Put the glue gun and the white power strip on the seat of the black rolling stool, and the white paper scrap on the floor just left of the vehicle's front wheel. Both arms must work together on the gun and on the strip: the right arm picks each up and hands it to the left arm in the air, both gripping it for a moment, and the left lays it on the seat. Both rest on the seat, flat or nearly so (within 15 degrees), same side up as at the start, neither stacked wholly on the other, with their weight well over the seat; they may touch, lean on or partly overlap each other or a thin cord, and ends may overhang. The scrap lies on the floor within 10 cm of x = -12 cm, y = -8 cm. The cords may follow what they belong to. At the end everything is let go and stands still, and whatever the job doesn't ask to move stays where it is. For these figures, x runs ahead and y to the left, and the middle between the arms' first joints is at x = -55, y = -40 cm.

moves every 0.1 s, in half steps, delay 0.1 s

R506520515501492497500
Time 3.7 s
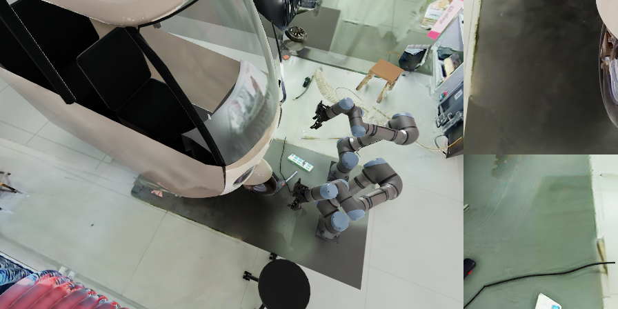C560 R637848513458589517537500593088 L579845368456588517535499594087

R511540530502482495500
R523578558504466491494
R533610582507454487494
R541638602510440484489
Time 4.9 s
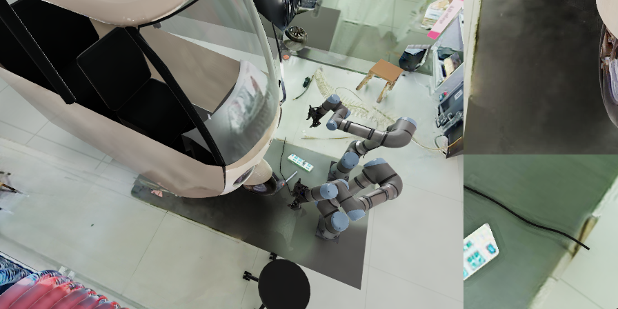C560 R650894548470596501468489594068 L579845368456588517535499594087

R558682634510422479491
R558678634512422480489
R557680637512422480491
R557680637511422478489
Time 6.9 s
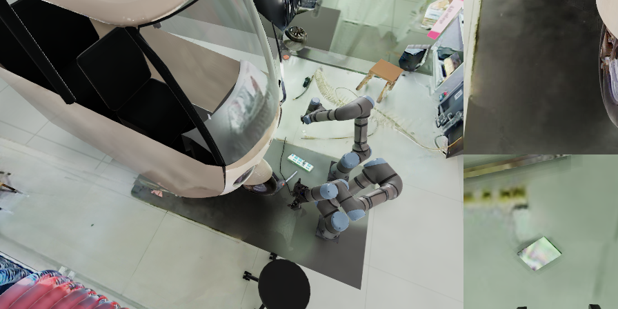C560 R671961600500600500402500520040 L579845368456588517535499594087

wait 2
R501504497500510500500
R500510496500520500500
R502518490500538500500
R503528485500554500500
R504536482500568500500
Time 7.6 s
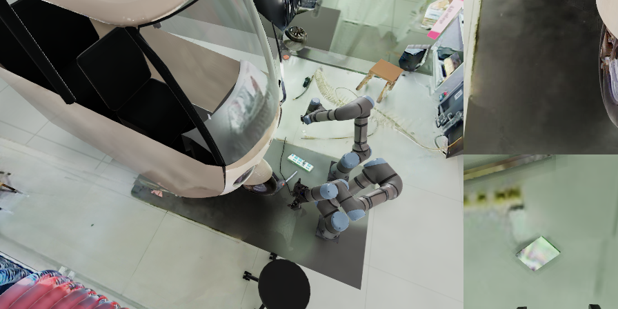C560 R672962599500600500405500530040 L579845368456588517535499594087

R505540479500578500500
R504544478500584500500
R506544477500588500500
R506546477500588500500
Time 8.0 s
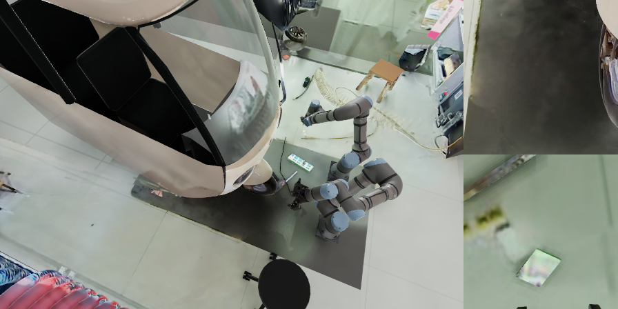C560 R672966597500600500417500556040 L579845368456588517535499594087

R506546477500590500500
R504546478499584498500
R505546479499580498500
R503556483499560498500
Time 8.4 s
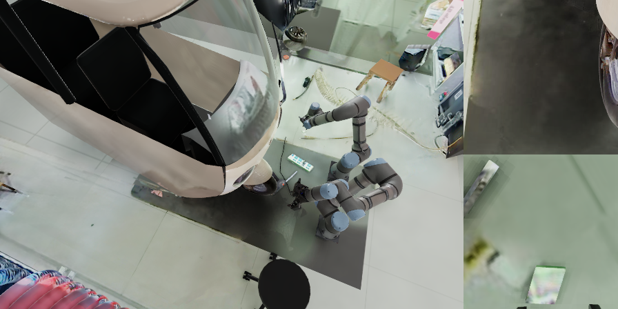C560 R673971595500600501443499582040 L579845368456588517535499594087

R503566487500544500500
R500562491500526500500
R501556493500514500500
R499540494500506500500
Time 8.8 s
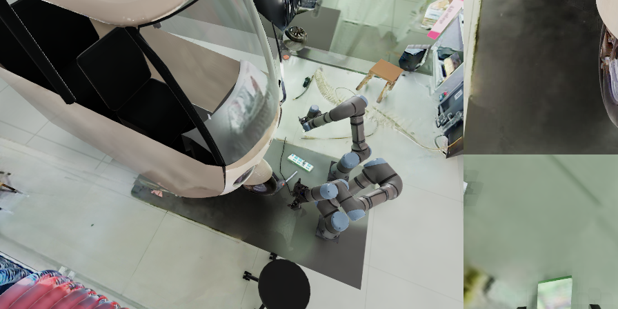C560 R673979594500600501463499593040 L579845368456588517535499594087

R500526496
R500514496
R500508496
R500504496
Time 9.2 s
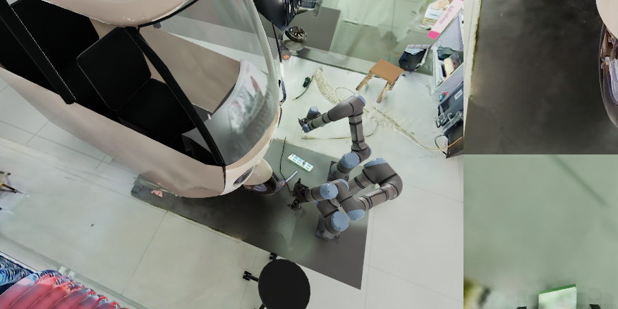C560 R673982594500600501464499593040 L579845368456588517535499594087

R498504496
hold
hold
hold
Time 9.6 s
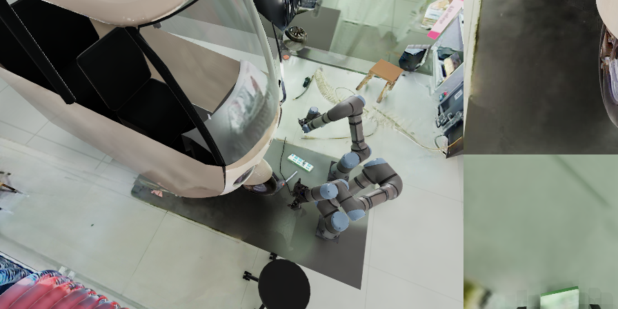C560 R673982593500600501464500593040 L579845368456588517535499594087

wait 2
R501500502
R501502502
R501504502
R501504502
R501504502
R501504502
R501504502
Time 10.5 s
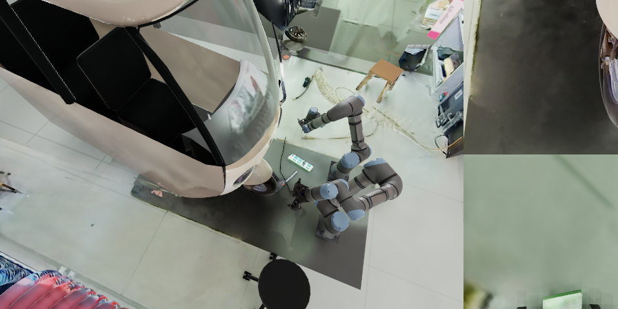C560 R673983593500600500463500593040 L579845368456588517535499594087

R501504502
R501504502
R501504502
R501504502
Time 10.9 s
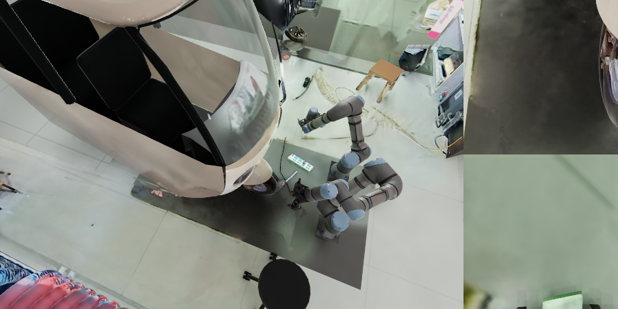C560 R673984593500600500463500593040 L579845368456588517535499594087

R501504502
R501504502
R501504502
R500500500
hold
R500498500
R502496499
R501494497
R501492497
R501492497
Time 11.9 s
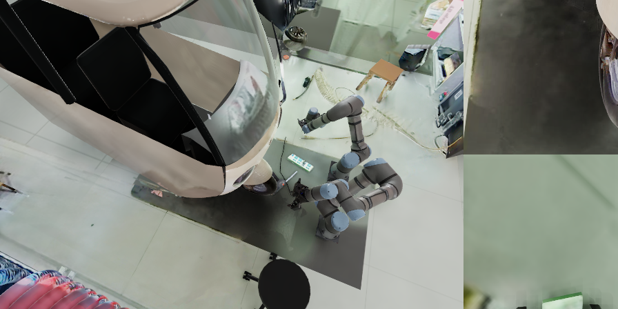C560 R673984593500600500463500593040 L579845368456588517535499594087

R500492500
R500492500
R500494500
R500496500
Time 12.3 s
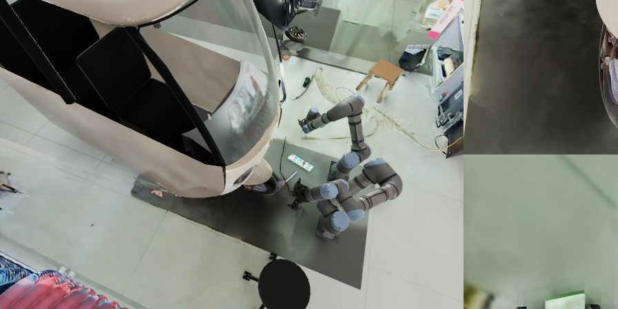C560 R673983593500600500463500593040 L579845368456588517535499594087

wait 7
R500502500
R500506500
R500506500
R500506500
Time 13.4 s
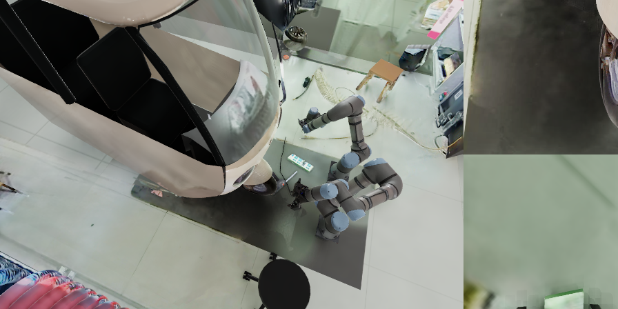C560 R673983593500600501463499593040 L579845368456588517535499594087

R500504500500500500460
R500504500500500500460
R500502500500500500460
hold
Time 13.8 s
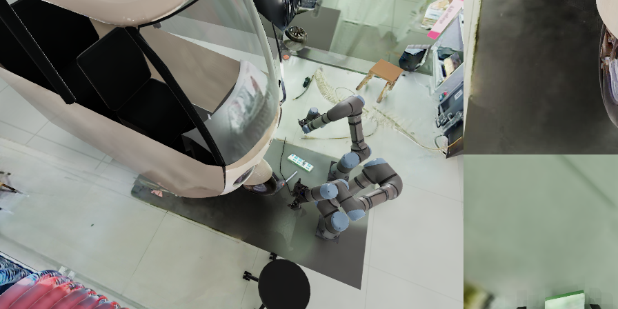C560 R673984593500600501463499593030 L579845368456588517535499594087

R500500500500500500470
R500500500500500500477
R500500500500500500478
R500500500500500500478
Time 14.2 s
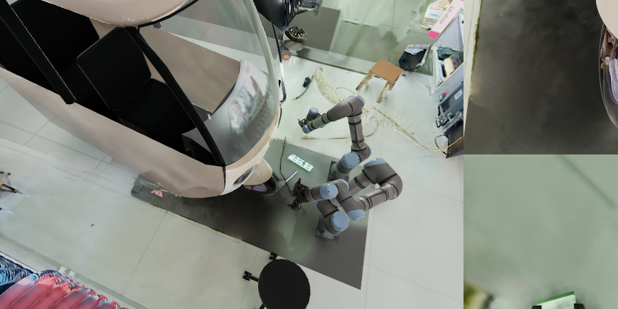C560 R673984593500600501463499593022 L579845368456588517535499594087

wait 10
R500480500
R500460500
R500422500
R498390501
R489368470500488500490
R480354438498478501490
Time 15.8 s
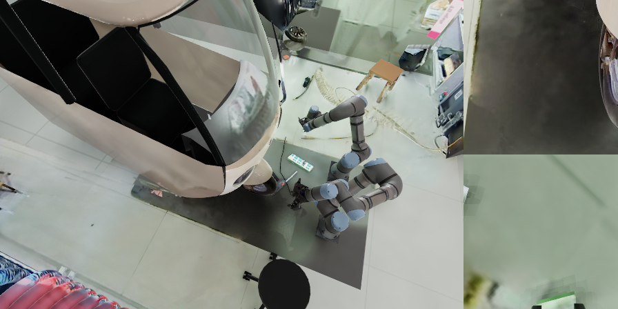C560 R673974593500600501463500593022 L579845368456588517535499594087

R463376389498462501490
R452402349496448502490
R441428319496438502490
R437446303497432504490
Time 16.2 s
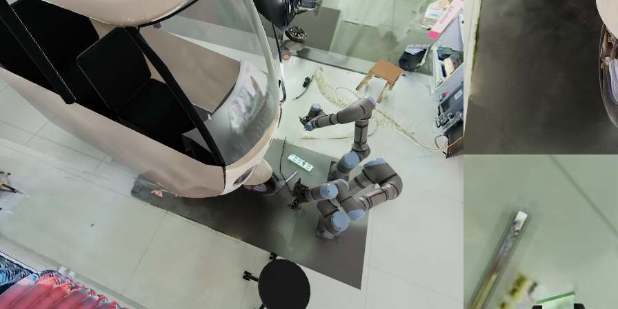C560 R668960579500600500448500586022 L579845368456588517535499594087

R434454293497428504490
R433458291496426505490
R432460290496426505490
R434462289496426505490
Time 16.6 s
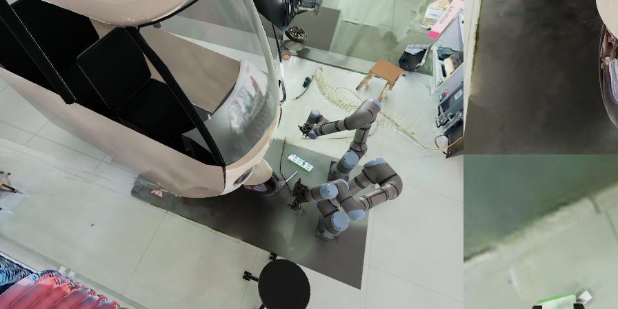C560 R659955554499600498425500566021 L579845368456588517535499594087

R434464289497426504490
R436464288497426504490
R436464288496426502490
R436464288496426502490
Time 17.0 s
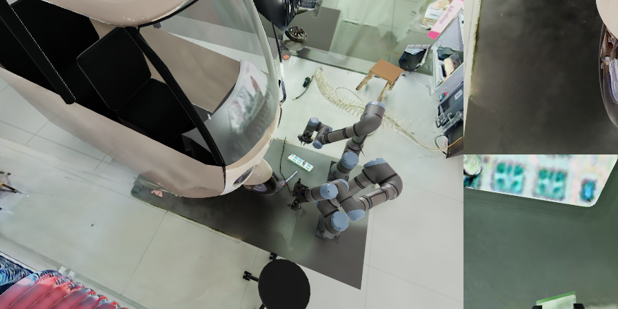C560 R651950529498600496408500540021 L579845368456588517535499594087

R436464288495426503490
R436464288495426503490
R436464288496426505490
R436464288496426505490
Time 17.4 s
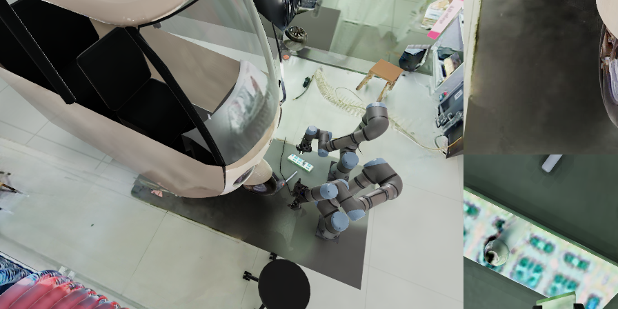C560 R642946503499600494401499510021 L579845368456588517535499594087

R436464288497426504490
R436464288497426504490
R434464289496426502490
R432462288496426505490
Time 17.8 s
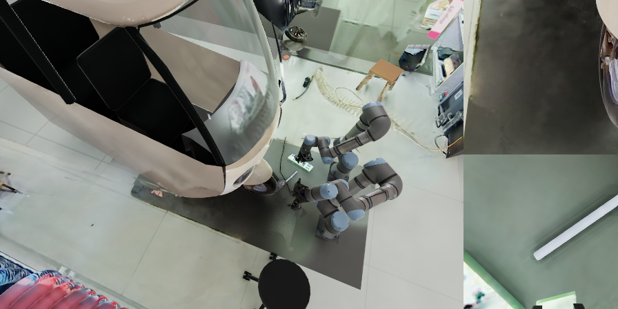C560 R634942478500600492402498479021 L579845368456588517535499594087

R430462289495428503490
R430462289495432503490
R426462295495442503490
R425464302494452505490
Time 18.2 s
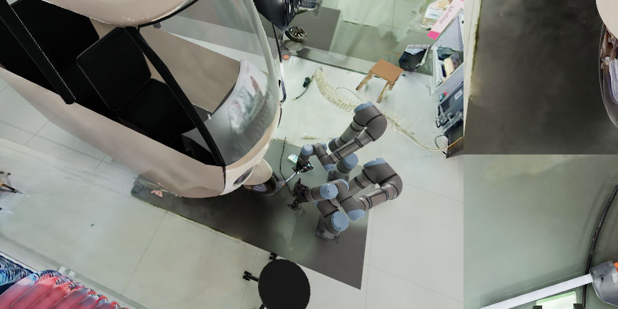C560 R625937453501599490413496452021 L579845368456588517535499594087

R419464312492464506490
R417466320491476505490
R410468326491484505490
R406470330491492505490
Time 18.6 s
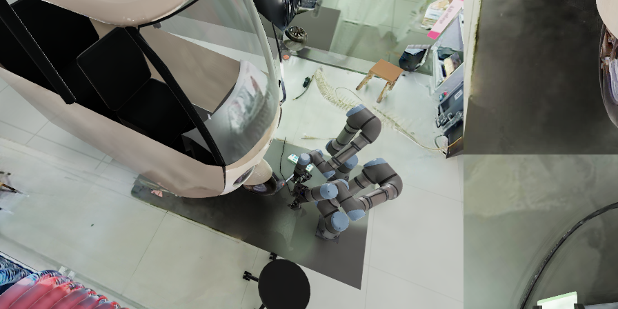C560 R616934433500599487420493441022 L579845368456588517535499594087

R401480337490496503490
R397488344492498502490
R393502353493500499490
R389512359
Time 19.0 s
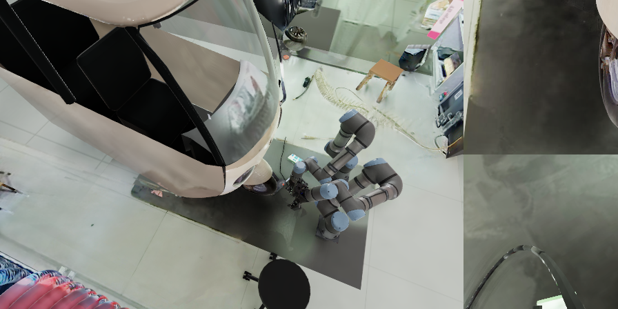C560 R603931411499599483422489439022 L579845368456588517535499594087

R389528366498500496490
R388542373502500495490
R392558382504498495490
R398572388509498495490
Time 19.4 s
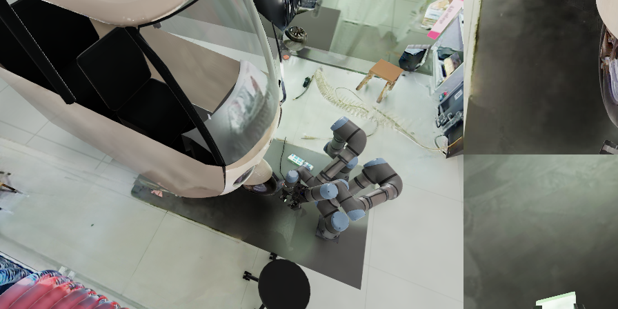C560 R591934397501599483421490439022 L579845368456588517535499594087

R407586397512498496490
R415598404514500497490
R421608412515500499490
R427614418517500498490
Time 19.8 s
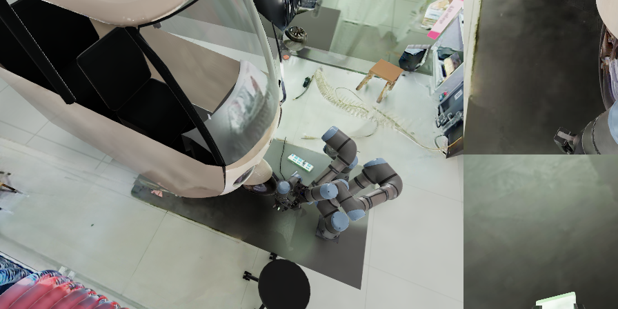C560 R578945383503599488422494438022 L579845368456588517535499594087

R435616430516500501490
R439616439514500502490
R446616451513500503490
R448616459513500503490
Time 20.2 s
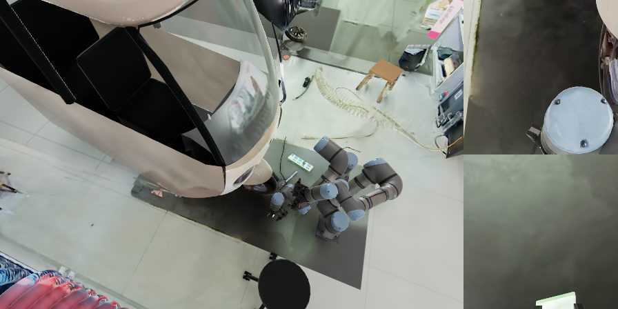C560 R570959375502600494422498438022 L579845368456588517535499594087

R457608468511500503490
R462602474509500504490
R473586482506500504490
R480572488
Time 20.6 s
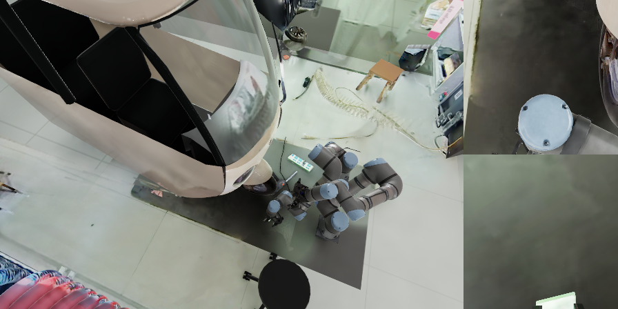C560 R565971371501600498422500438022 L579845368456588517535499594087

R487560493
R493552495
R496538497
R499524498
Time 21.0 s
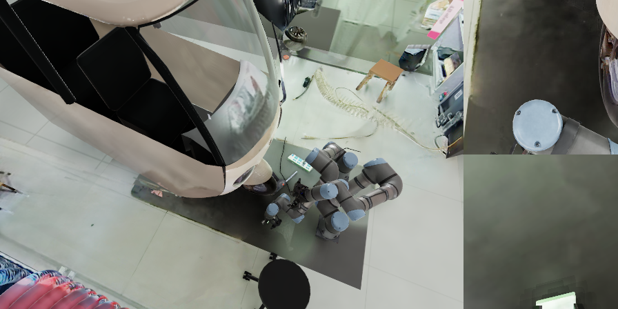C560 R564979370500600500422500438022 L579845368456588517535499594087

R499512498
R499506498
hold
hold
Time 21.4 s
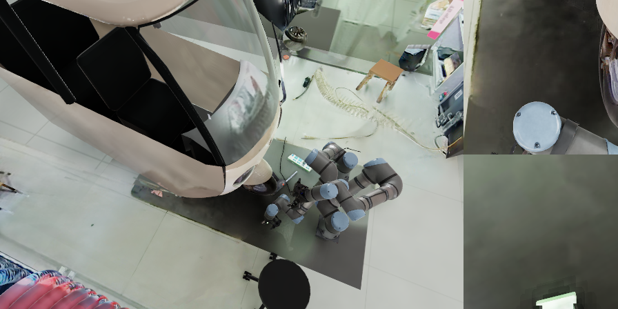C560 R563982370500600500422500438021 L579845368456588517535499594087

hold
hold
R500498500500500500525
R500498500500500500525
R500498500500500500525
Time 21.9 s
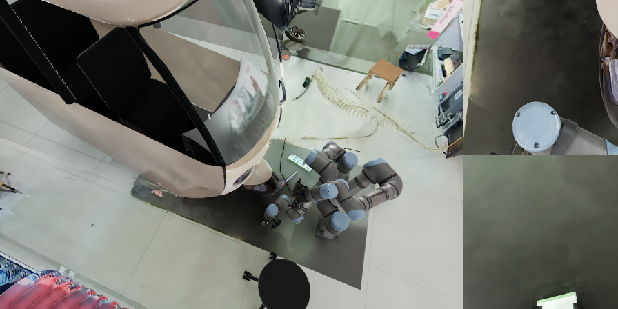C560 R563982370500600500422500438021 L579845368456588517535499594087

R500498500500500500525
R500498500500500500522
R500498500500500500506
hold
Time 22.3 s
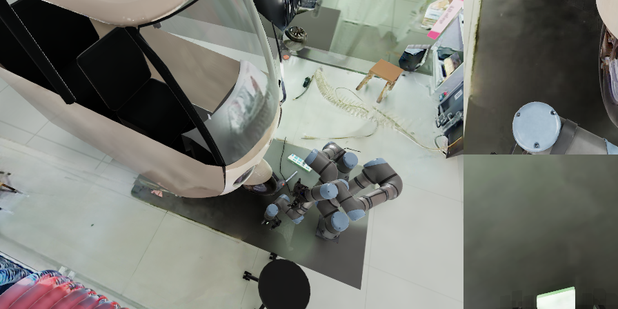C560 R563982370500600500422500438046 L579845368456588517535499594087

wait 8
R501476502
R504450503
R517410511496500497500
R533380521494500496500
R552358536490500494500
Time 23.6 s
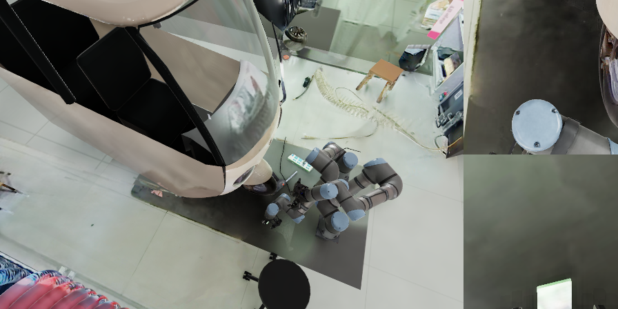C560 R564974370500600499422500438046 L579845368456588517535499594087

R565346552487500496500
R576346569483500497500
R582350581481500498500
R589358594481500498500
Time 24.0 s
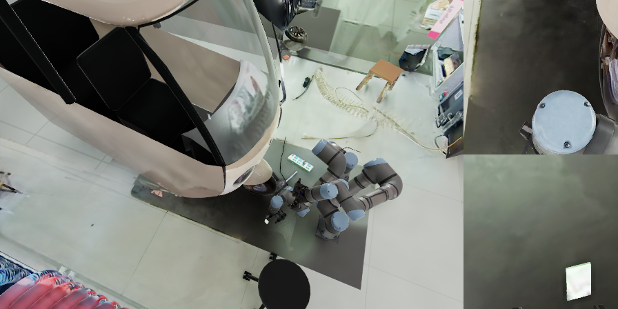C560 R572955376502600493422497438046 L579845368456588517535499594087

R593368603482502500500
R603384613483502502500
R611400620487502505500
R619420628491500505500
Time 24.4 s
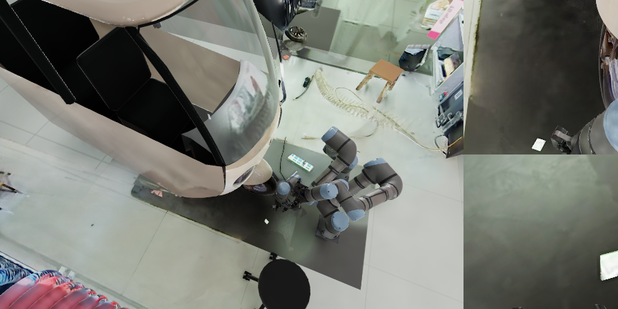C560 R583939388502599485421492439046 L579845368456588517535499594087

R626434631494500505500
R621456645496500506500
R616472656497502508500
R597496675497502511500
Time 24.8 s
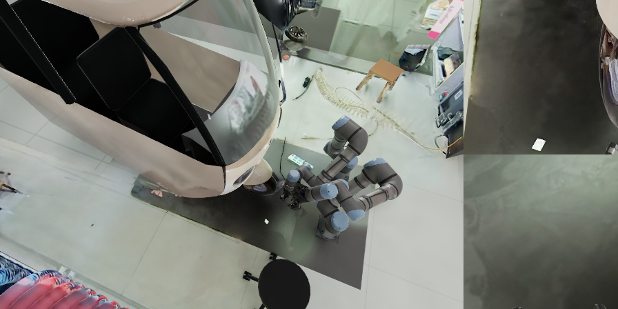C560 R598931404499598483422488439046 L579845368456588517535499594087

R578516691497504513500
R556534705496504513500
R537546712495504516500
R512554716495506516500
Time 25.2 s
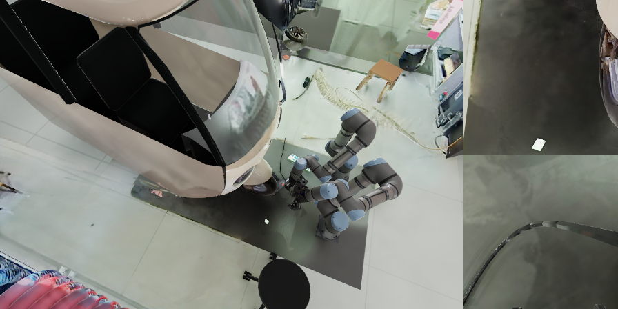C560 R606933428493598481422483440046 L579845368456588517535499594087

R492560716494506519500
R464566710494506519500
R440572704494506519500
R419584679496506518531
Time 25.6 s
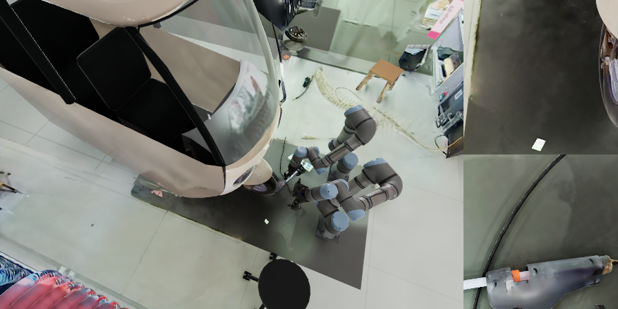C560 R604940453485597479422475443046 L579845368456588517535499594087

R403594658496506518531
R409612603497504513531
R424630557497502508531
R444624522500502504521
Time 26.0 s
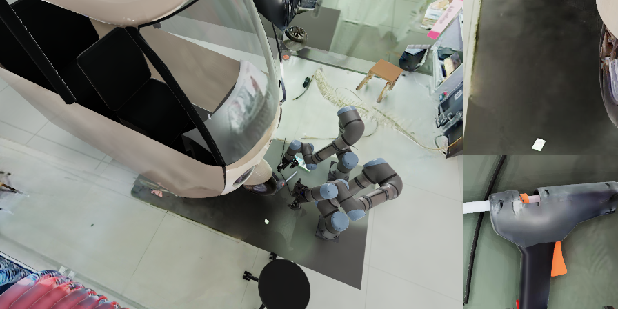C560 R594950468479595478423470444063 L579845368456588517535499594087

R461614502499500503506
R478582496
R487554496
R494530496
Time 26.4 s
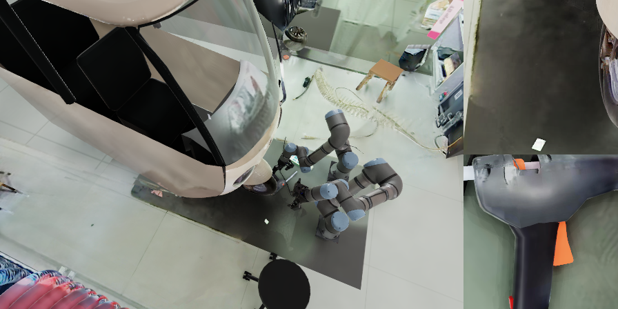C560 R588964470477595477423468445077 L579845368456588517535499594087

R499516498
R499510498
R502506499
R500504500
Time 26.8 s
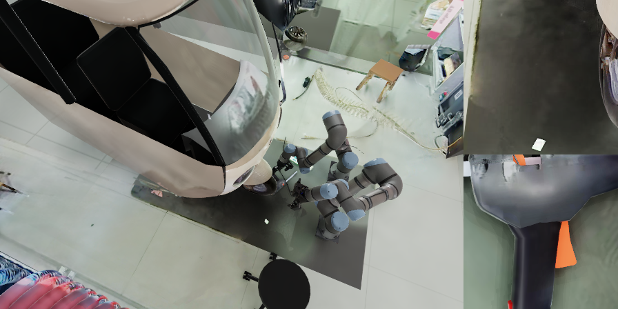C560 R588965470477595477423468445077 L579845368456588517535499594087

hold
hold
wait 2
R504506495501500488500
R506512490501502479500
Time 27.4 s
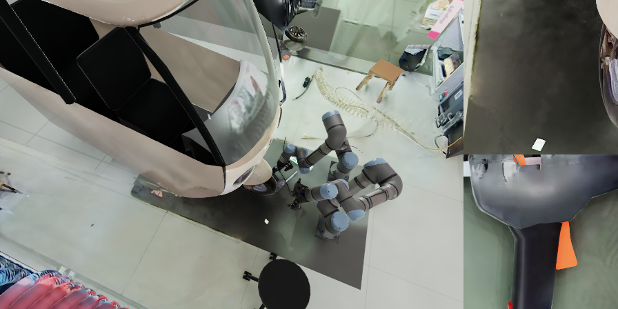C560 R588966470477595477423468445077 L579845368456588517535499594087

R510524479501502463500
R512532471501502450500
R514538466502500443500
R516540465502500438500
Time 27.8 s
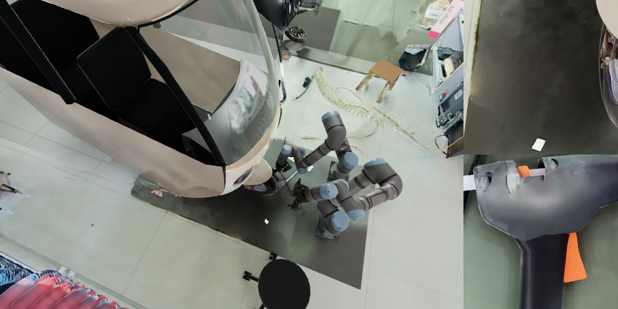C560 R589969467493597478418482445077 L579845368456588517535499594087

R515546468502500452500
R515554472501500463500
R513554477500500478500
R511554481500500487500
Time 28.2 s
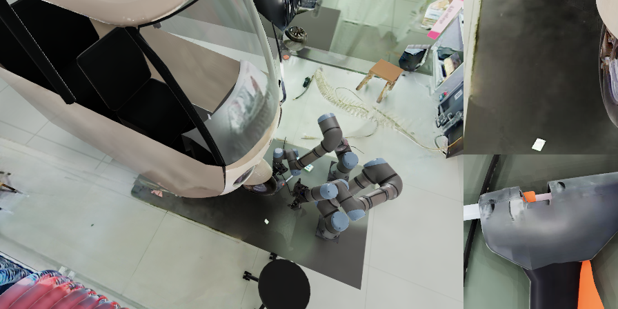C560 R591975464512597479416499445076 L579845368456588517535499594087

R508550480
R500500500500500500500
R500500500
hold
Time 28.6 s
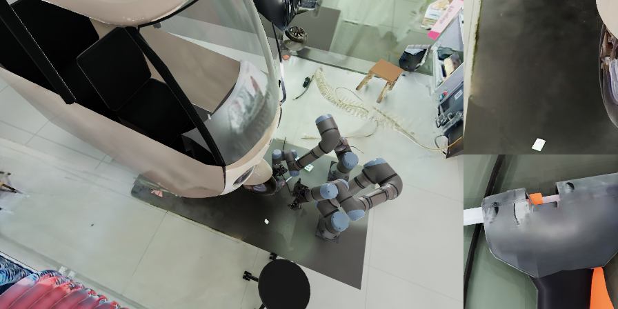C560 R592977464514597479416500445077 L579845368456588517535499594087

hold
R499500498500500500511
R498502496500500500511
R497502495500500500511
R498502492500500500511
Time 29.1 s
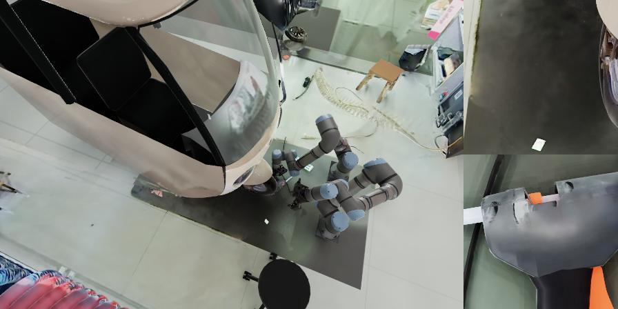C560 R592977464515597479416501445081 L579845368456588517535499594087

R500500500500500500506
R500500500
R501500502
hold
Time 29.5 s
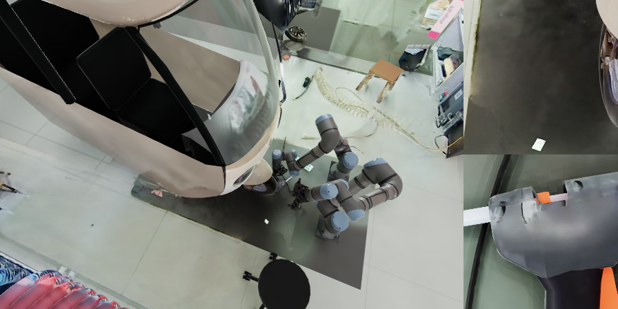C560 R593978465515597480416502445087 L579845368456588517535499594087

hold
hold
hold
R497496508500500500491
